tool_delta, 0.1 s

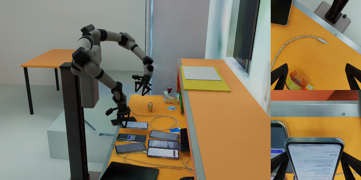R -60 775 1517, 17 98 -2, 11 0 99, 81. L 31 691 1842, -43 87 -25, -51 -1 86, 89. Camera 828, 0 34 94, 100 0 0

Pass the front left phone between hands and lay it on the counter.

R492528497498500494459 L500500500500500500499
